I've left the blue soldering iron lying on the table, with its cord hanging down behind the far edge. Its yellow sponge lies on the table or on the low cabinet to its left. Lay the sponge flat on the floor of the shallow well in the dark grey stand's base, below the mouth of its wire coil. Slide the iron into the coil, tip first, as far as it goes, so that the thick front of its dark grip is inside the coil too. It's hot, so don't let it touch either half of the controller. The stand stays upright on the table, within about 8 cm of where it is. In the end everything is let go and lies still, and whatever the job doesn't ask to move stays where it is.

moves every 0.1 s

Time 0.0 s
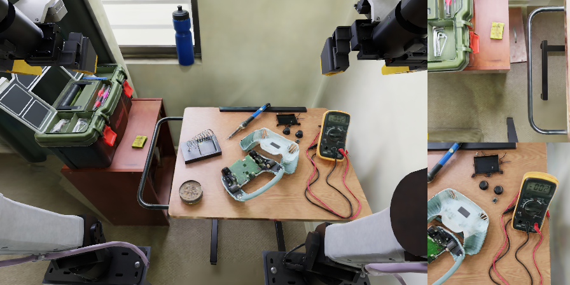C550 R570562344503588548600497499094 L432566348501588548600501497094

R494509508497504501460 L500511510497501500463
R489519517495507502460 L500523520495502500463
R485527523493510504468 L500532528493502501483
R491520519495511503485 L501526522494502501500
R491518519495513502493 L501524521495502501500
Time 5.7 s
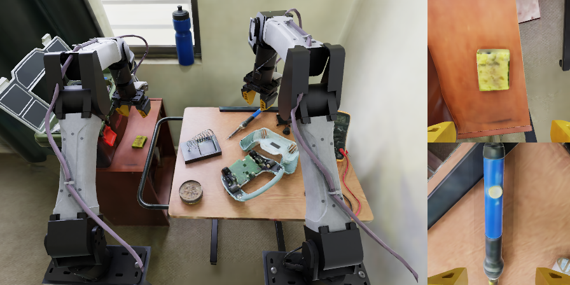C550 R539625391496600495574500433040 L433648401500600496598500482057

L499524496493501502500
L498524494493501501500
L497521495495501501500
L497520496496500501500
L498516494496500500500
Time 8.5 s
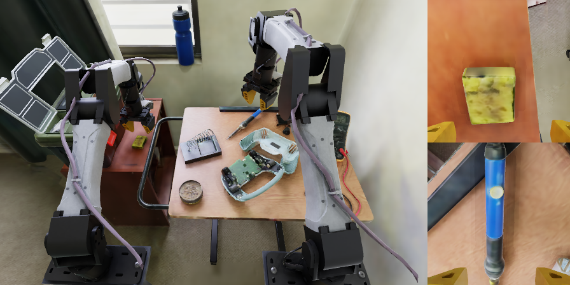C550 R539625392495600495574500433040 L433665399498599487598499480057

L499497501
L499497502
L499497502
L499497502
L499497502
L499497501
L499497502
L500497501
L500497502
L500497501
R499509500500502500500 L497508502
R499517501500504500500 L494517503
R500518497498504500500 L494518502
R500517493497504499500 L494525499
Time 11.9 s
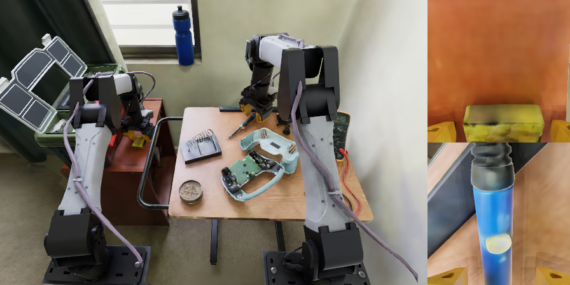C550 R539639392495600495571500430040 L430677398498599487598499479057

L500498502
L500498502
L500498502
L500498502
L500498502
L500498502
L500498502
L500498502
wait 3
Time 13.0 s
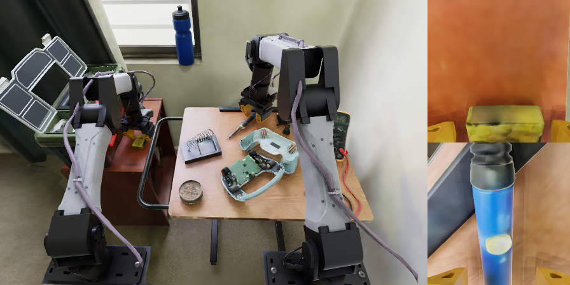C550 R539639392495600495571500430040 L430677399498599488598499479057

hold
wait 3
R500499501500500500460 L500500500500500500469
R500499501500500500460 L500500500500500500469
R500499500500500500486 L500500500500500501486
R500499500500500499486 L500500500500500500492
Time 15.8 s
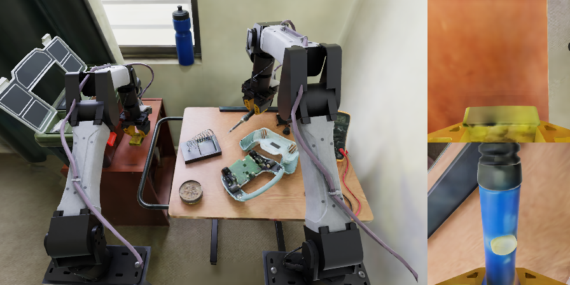C550 R539630391496600495571499430015 L431667396498599483598498480034

R511433483519505499490 L509424510510500500490
R515430477523506498490 L505419509513500499490
R518438473523507498490 L502419502514500498490
R518461473518507497490 L506432496511499497490
R517478475514507497490 L510444493508499497490
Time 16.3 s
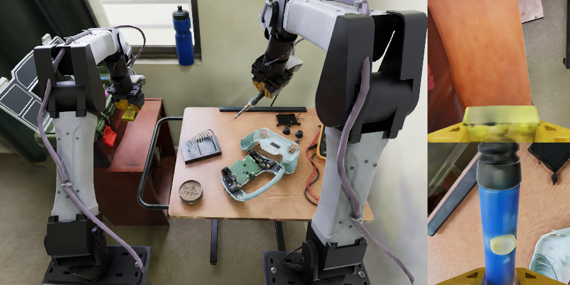C550 R543605383498596527567521429015 L432637400498600501598502480034

R516487479513507497490 L512454492506498496490
R515489479513507497490 L524472487500494497490
R515487480514507497490 L537485483495491497490
R515487480514506497490 L547494482493489498490
R512491485510505498490 L537496488495491498490
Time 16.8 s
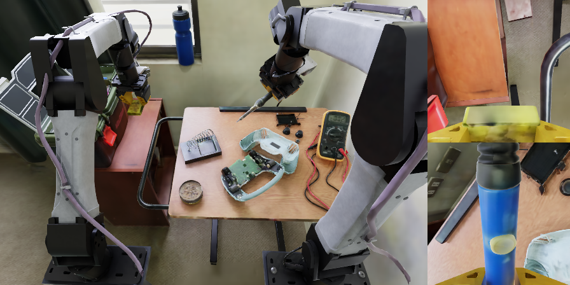C550 R547600376503589545562533429015 L443628395499600498599501486034

R511494485509505498490 L534498489495489498490
R511495485511505498490 L535500488493488499490
R512494481513505497490 L539503488492486499490
R510493485510504498490 L534506493494489499490
R510493485511504498490 L536514490492489498490
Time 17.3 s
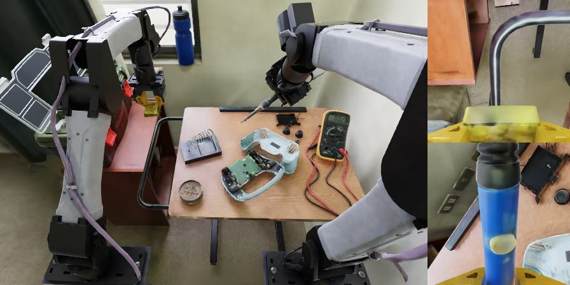C550 R550597371507581558560543432015 L456627390499600490600500498034

R511495485512505498490 L537515487491488499490
R512495480513506497490 L540514485490487499490
R509495485509505497490 L532512490493490499490
R510495485511505497490 L533512489494491498490
R512495484513505497490 L535512486494490499490
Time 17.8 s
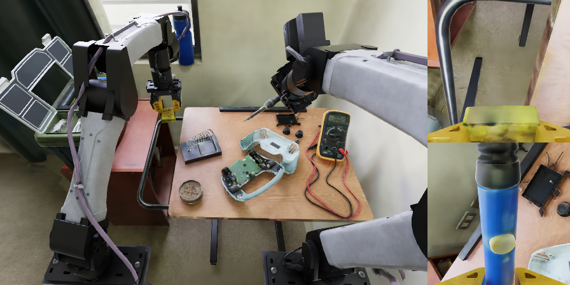C550 R552594366512570570557553438015 L469629386501599483600500509034

R513496481513505497490 L534512484493490499490
R513493480515506497490 L539513480493491499490
R513494481515506497490 L537515478493491499490
R513497481513506497490 L532516478493491500490
R510500487508505497490 L522510485495493500490
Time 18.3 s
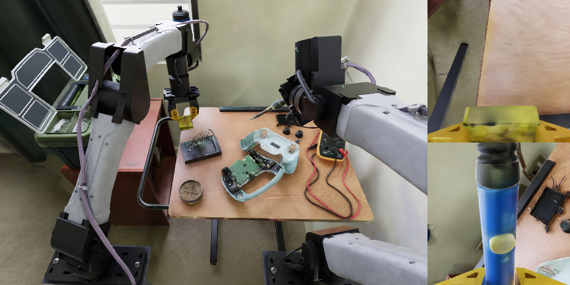C550 R556589359517554583555564447015 L482632379502597477599502517034

R507503492503504498490 L519506489497494499490
R505505496501503498490 L516505490498495499490
R504505496 L516505489497496499490
R503506496 L516502489498496499490
R503506497 L515501491498497499490
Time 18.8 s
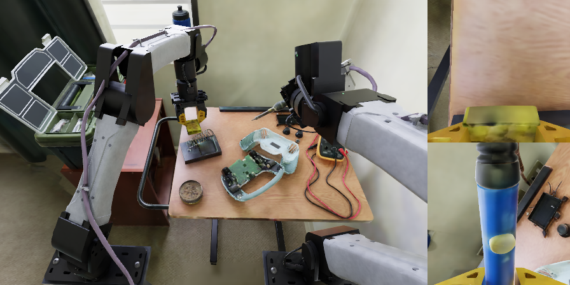C550 R556590358520552583555564446015 L487634376503597475598502522034

R503504497 L513501492499497499490
R501501499 L512500492
L512500492499498499490
L511498492
L509497494
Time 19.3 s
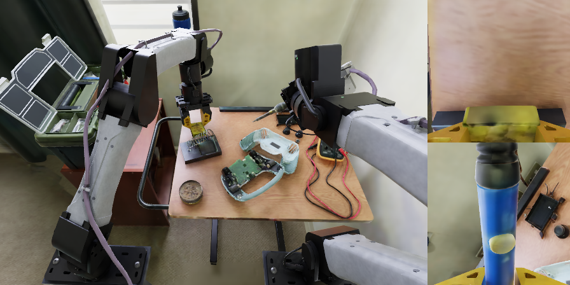C550 R557590357521552583555564446015 L490635375503597475597503523034

L506497496
L505496497
L504496497
L504496497
L504496497
L504496498
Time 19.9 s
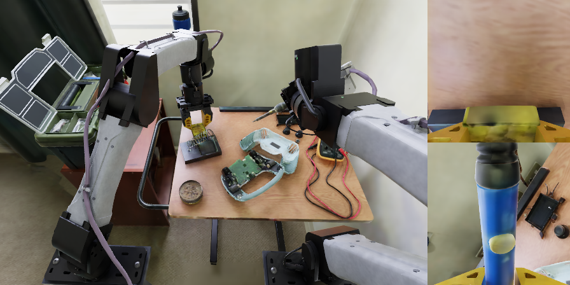C550 R557590357521552583555564446015 L491635374504596474597503524034

L503495499
L502496499
L501497500
hold
hold
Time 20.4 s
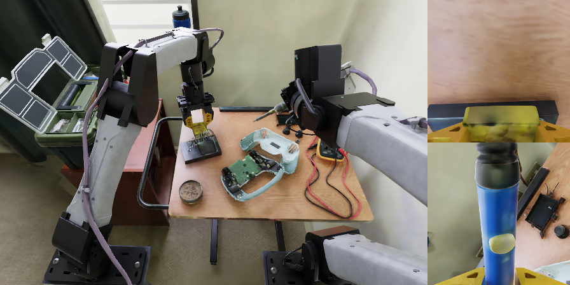C550 R557590357521552583555564446015 L492634374505597475597502524034

hold
L504502492497499500490
L508503486495500499490
L510504483494500499490
L508502488496500499490
L506500490497499499490
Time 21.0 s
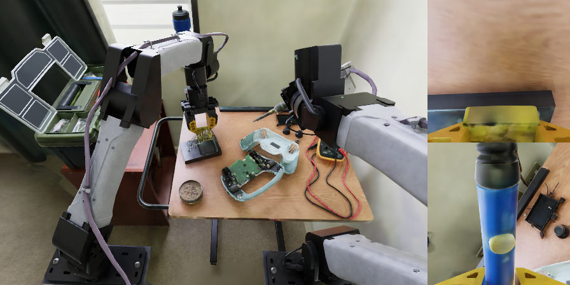C550 R557590357521552583555564446015 L495635370505595470597502524034

L504500491497499499490
L504500491497499499490
L504500492
L505500492498500499490
L505500492497500499490
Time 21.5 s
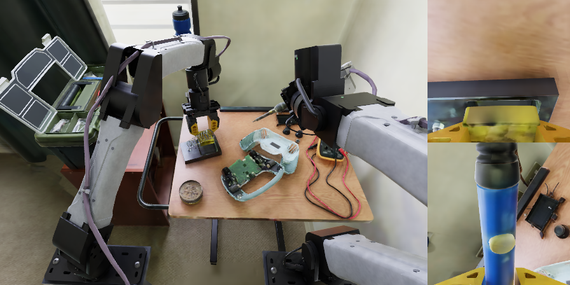C550 R557590357521552583555564446015 L497635366506594467597502524034

L505500492497500499490
L504500494
L502501495
L500500497
L499500498
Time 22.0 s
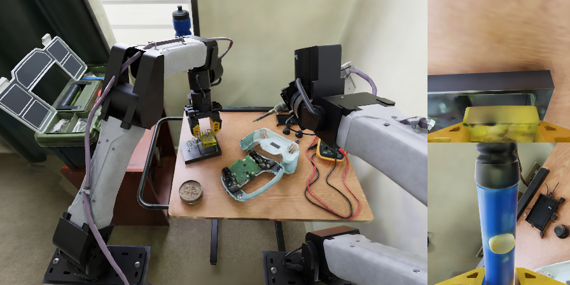C550 R557590357521552583555564446015 L498635365507594466597502524034

hold
hold
hold
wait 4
L499503499
L499506499
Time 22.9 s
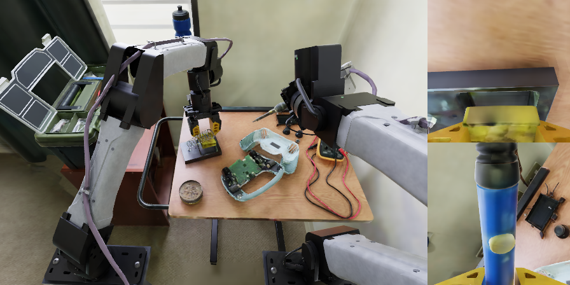C550 R557590357521552583555564446015 L498636364507593465597502524034

L499506498
L499507498
L499507498
L499506499
L499504499
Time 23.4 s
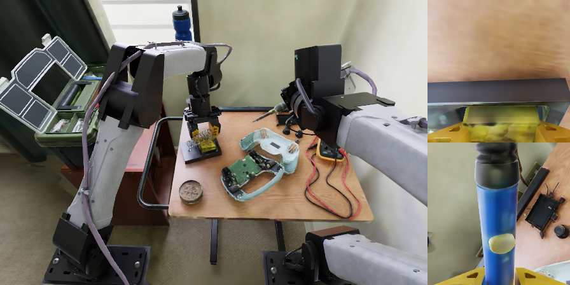C550 R557590357521552583555564446015 L497639363506593464597502524034

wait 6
L501500503
L501501504
L501501505
L502501506
L502501506
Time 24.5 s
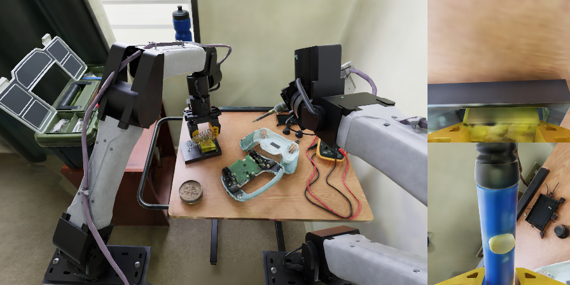C550 R557590357521552583555564446015 L497639363507593465597502524034

L502501505
L501502504
L501502504
L500504502
L500505500
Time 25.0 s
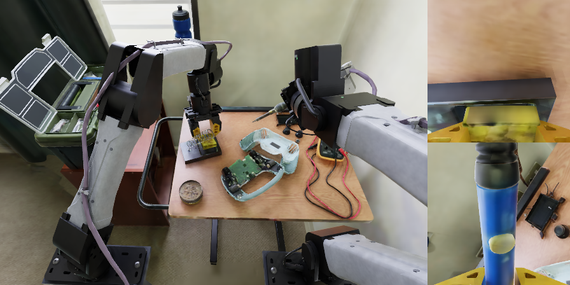C550 R557590357521552583555564446015 L498637365508594467597500524034

L499507498
L499507498
L499506498
L499504498
hold
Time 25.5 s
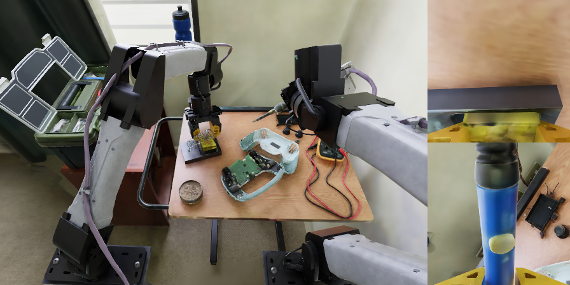C550 R557590357521552583555564446015 L498639364507594466597502524034

hold
hold
L499500500500500500517
L499500500500500500517
L500500500500500500511
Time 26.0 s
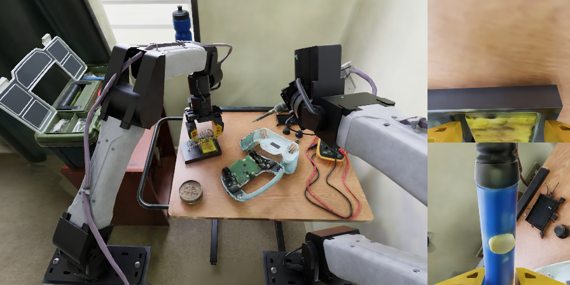C550 R557590357521552583555564446015 L498639364507594466597502524049

hold
hold
hold
R486500497499500500490 L497493510504500501500
R471500494 L493485520508500502500
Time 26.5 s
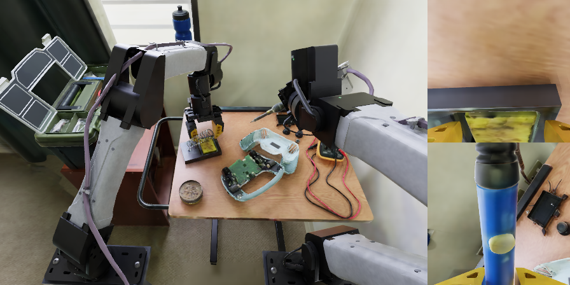C550 R553591357519552583556564447015 L498638365507594466597501524049

R464499493498501500490 L491480528511500503500
R468499495499504500490 L485473528513498501540
R472498499500506501490 L478469525513497500540
R477497500501507501490 L477467520512496499522
R484499501502507500490 L477454511512496494505
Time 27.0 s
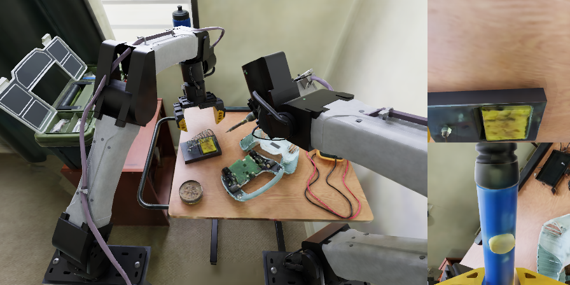C550 R538594353517555582558562446015 L494631372509597476596498528092

R489502503502507500490 L478447501512495491500
R491505504502506500490 L478446494510494488500
R495502505502505500490 L480447492509494486500
R499498504502504500490 L482450490508494485500
R502497503501503499490 L484453489507494485500
